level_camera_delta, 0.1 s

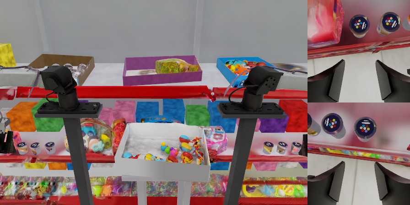R 735 699 884, -11 57 82, 99 4 11, 60. L -699 678 883, 11 61 79, 99 0 -14, 60. Camera 763, 0 44 90, 100 0 0

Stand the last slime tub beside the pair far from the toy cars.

R511482499501499497499 L500500500
